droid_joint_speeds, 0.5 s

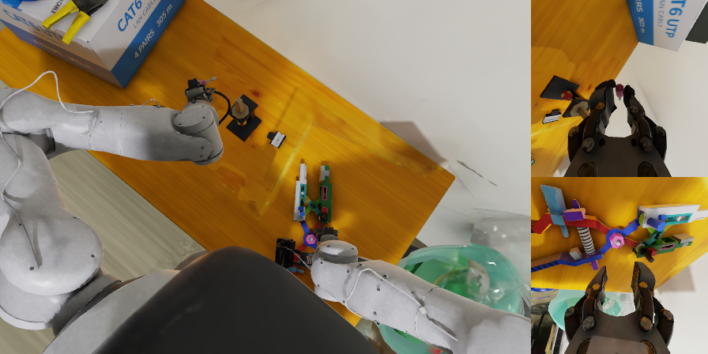R joints 21 -79 -53 -112 -38 -2 38, 330 -54 88, 25 14 -96, 79 54 29, 44. L joints 39 -25 -18 -115 -103 -25 88, 422 434 207, 49 62 -62, 30 54 78, 12. Camera 182 20 1039, 19 16 -97, 63 -78 0

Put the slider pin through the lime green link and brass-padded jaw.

[0.00, 0.00, 0.00, 0.00, 0.00, 0.00, 0.00, 0.62, -2.03, -1.01, 2.57, -0.17, -0.46, -1.09, 0.00, 1.00]
